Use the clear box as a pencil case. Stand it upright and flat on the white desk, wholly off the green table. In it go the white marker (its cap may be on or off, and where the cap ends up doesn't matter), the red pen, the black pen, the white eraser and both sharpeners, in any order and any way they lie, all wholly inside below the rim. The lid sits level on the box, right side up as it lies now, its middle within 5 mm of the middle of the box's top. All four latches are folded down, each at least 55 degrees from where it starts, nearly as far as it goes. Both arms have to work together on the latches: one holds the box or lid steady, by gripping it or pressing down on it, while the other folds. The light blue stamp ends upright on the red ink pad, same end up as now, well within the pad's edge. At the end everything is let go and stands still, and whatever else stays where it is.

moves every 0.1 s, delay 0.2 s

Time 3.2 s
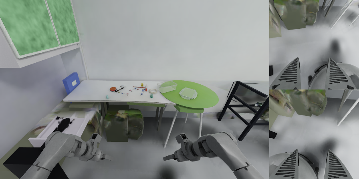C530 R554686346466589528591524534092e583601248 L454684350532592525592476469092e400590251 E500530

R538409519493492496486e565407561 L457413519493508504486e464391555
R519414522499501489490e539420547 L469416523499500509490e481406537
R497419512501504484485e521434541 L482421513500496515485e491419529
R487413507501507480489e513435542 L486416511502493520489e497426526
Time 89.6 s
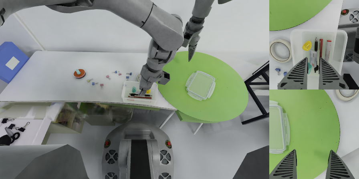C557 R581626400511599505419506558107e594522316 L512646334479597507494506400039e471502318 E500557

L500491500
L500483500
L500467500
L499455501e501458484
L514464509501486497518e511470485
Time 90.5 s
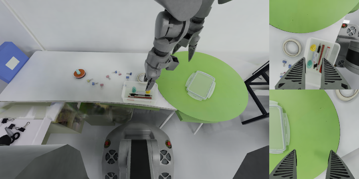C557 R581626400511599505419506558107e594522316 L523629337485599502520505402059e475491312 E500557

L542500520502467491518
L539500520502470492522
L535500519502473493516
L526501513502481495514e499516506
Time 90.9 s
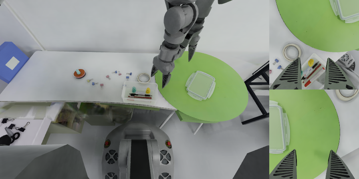C557 R581626400511599505419506558107e594522316 L541628347497600498564500423091e483496310 E500557

L517501509501487497508e492515510
L506504501499493498500
L501503500
hold
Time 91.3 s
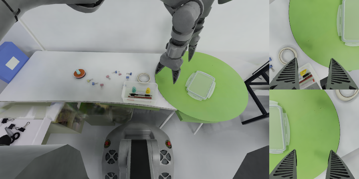C557 R581626400511599505419506558107e594522316 L551627353504600500581497442107e485501311 E500557

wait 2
B499495500
B496491500
B494487500
B492484500
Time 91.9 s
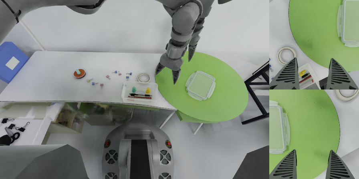C557 R581626400511599505419506558107e594522316 L552627353505600500582496442108e485502312 E500557

B490483500
B489483500
B488483500
B488483500
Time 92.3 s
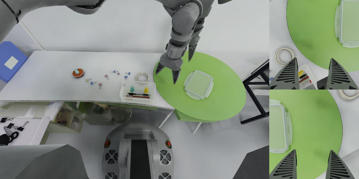C557 R580627400511599505419506558107e594523316 L551629353505600500581496442108e484503312 E500557

B488482500
B489482500
B489482500
B489482500
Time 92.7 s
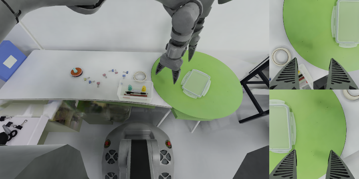C557 R581627402511599505418506557107e596522318 L552628355504600500583497444108e486502312 E500557

B489483500
B489482500
B490481500
B491480500
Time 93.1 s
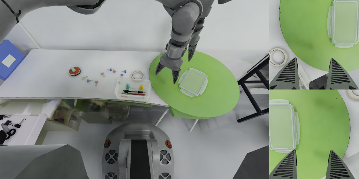C557 R581625398511599505419506558107e594521315 L551626352504600500582497442108e484501310 E500557

B492480500
B492479500
B493479500
B493479500
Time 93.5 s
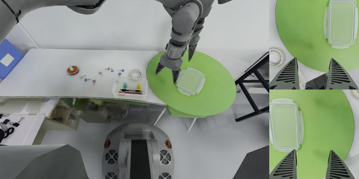C557 R581626397511599505420506560107e593522313 L551627351504600500580497441108e483502311 E500557

B493479500
B492480500
B492480500
B492480500
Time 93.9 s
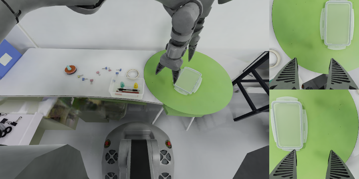C557 R583625398511599505419506558107e596521314 L554627352504600500582497443108e486501310 E500557

B492479500
B492479500
B493479500
B493479500
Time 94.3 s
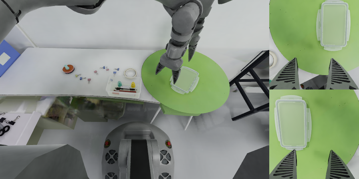C558 R582623398511599505419506559107e595518314 L552624351504600500581497442108e485498310 E500557

B493479500
B492479500
B492480500
B492480500
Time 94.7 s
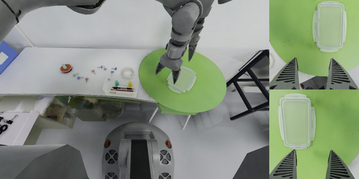C557 R585625397511599505419506558107e599521313 L556626350504600500582497442108e488501309 E500557

B492480500
B493479500
B493479500
B493479500
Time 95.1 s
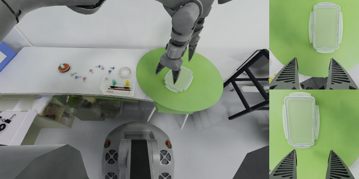C558 R581630396511599505419506558107e595526313 L552631350504600500582497442108e485506308 E500557

B492479500
B492479500
B492479500
B492479500
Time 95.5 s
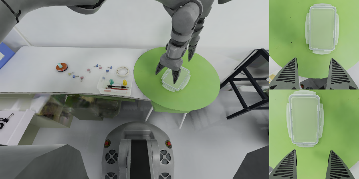C557 R582626399511599505418506558107e595522315 L553627352504600500582497443108e485502310 E500557

B492480500
B493480500
B493480500
B494484500
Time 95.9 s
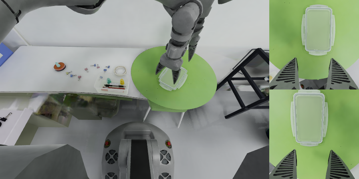C557 R583626397511599505419506559107e596521313 L554627350504600500581497442108e486501309 E500557

B496489500
B497493500
hold
hold
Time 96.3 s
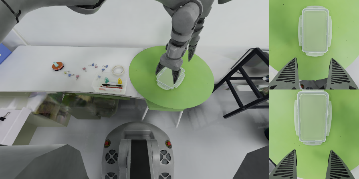C557 R584630396511599505419506558107e598526312 L555631349504600500582497442108e488506308 E500557

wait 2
R501509500 L499509499
R502518500 L499518499
R503530500 L500530498
R504537500 L500537498e495535509
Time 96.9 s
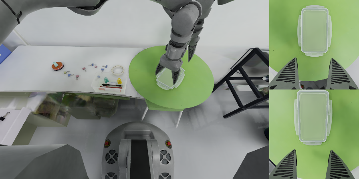C557 R584632396511599505419506558107e597528312 L555634349504600500581497442108e487508308 E500557

R503538499 L500537497e494537509
R501536498 L496539494497498500500
R499527498 L499527495
R498520497 L500518496
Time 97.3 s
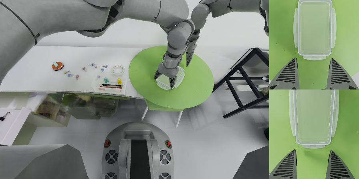C557 R586645397511599505419506559107e593537313 L555647349505600501581497442108e486518311 E500557

R497510497499499501493 L501509500500500500493e501513500
R496504496500499501493e504499499 L502504502500500501493e502510499
R497502497500500500467e507494499 L499503500499500501467
R500498500500501500471 L499502498500500500471
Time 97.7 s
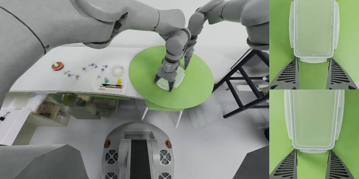C557 R586652396511599505419506558102e590544313 L555653349505600500582496443102e488523310 E500557

R499499501500500500483 L500500500500500500484
R499500501500500500483 L500500500500500500484
R500500500500500500483 L500501499500500500484
R499494499 L500494499
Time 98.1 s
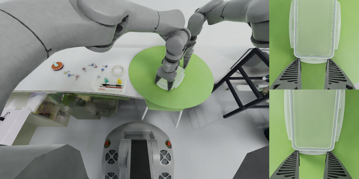C557 R586651396511599505419506558089e591542313 L555653349504600500582496443087e488525310 E500557

R499487499 L500487500
R500482501 L501483502
R499482501 L501482502
R499489500 L501488501
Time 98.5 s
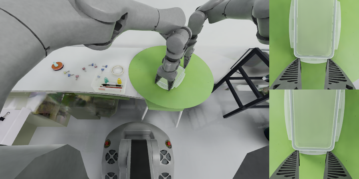C557 R586649395511599504419506558089e593540313 L555651349504600500582496443087e487523311 E500557

R499495500 L501495501
L501498501
L501498501
L501498501
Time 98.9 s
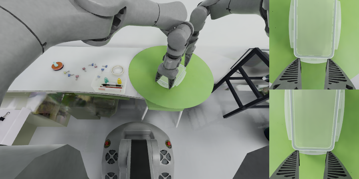C557 R585645396511599505419506558089e595536313 L555647349504600500582497442087e486521311 E500557

L502498501
L501498500
hold
hold
hold
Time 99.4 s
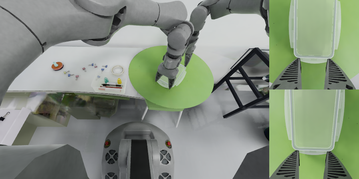C557 R586645396511599505419506558089e595536313 L555647349504600500582497442087e486521311 E500557

hold
R500490500 L501490500
R500480500 L500480501
R494472499500502501490 L492472502500502500490
R489468497501504501490 L484469502501504500490
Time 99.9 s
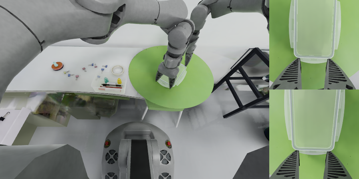C557 R586643395511599504419507558089e595534312 L555644349504600499582496443087e485519311 E500557

R481474494501506501490 L472475502501506500490
R475482491501508501490 L463483502500508500490
R471490488501509500490 L458491502500509500490
R470494487500509500490 L457496501500509500490e461482505
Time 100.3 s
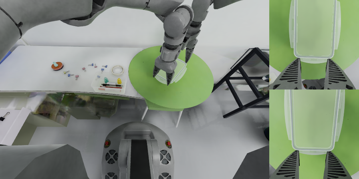C557 R581633393511599504423506563089e599525311 L547635348504600499578496437087e475511314 E500557

R470496486500510501490 L457497501500509500490e462485503
R469497487501510500490 L456496502501510500490
R469496487501510500490 L456497502500510500490
R468496486500509500490 L456498501500509500490
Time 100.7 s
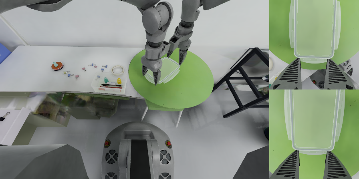C557 R570631386512599502432506573089e599519311 L530633347504600498568496427087e460506317 E500557

R468496485500509500490 L457499500500509500490
R467497484500510500490 L457500500500509500490
R467497484500510500490 L457500501499509500490e466492492
R467497484500509501490 L457500501499510500490e468489490
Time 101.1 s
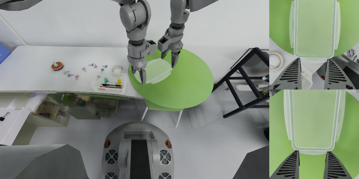C557 R558631380512599500444506582089e596516312 L513631347504600499557497418087e443505316 E500557

R467497486501509500490 L459496503501510500490
R466497485501509500490 L458497501500509500490
R466497484500509500490 L459498500500509500490
R467498483500510500490 L460498500500509500490e476484483
